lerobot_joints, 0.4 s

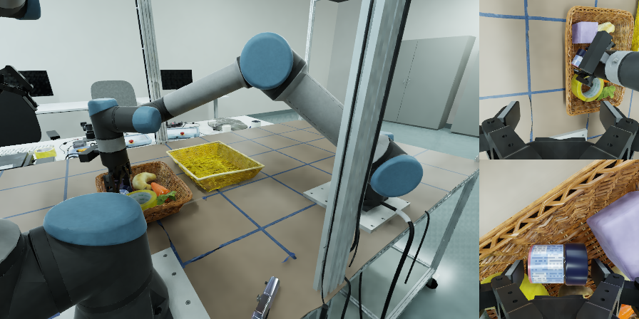R joints -132 -38 62 -113 -90 -12, 427 309 49, 0 -1 -100, 87 -50 1, 73. L joints -168 -96 103 -93 -111 12, 406 501 327, 0 -36 -93, 1 -93 36, 85. Camera -343 355 440, 77 -52 -38, -56 -83 0
{"right_j1.pos": -131.6, "right_j2.pos": -38.3, "right_j3.pos": 61.5, "right_j4.pos": -113.0, "right_j5.pos": -90.2, "right_j6.pos": -11.6, "right_grip.pos": 86, "left_j1.pos": -168.3, "left_j2.pos": -96.2, "left_j3.pos": 103.3, "left_j4.pos": -92.6, "left_j5.pos": -111.0, "left_j6.pos": 11.7, "left_grip.pos": 100}

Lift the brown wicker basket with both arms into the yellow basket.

{"right_j1.pos": -131.8, "right_j2.pos": -41.8, "right_j3.pos": 59.5, "right_j4.pos": -107.7, "right_j5.pos": -89.9, "right_j6.pos": -11.1, "right_grip.pos": 86, "left_j1.pos": -168.3, "left_j2.pos": -96.2, "left_j3.pos": 103.3, "left_j4.pos": -92.6, "left_j5.pos": -111.0, "left_j6.pos": 11.7, "left_grip.pos": 100}
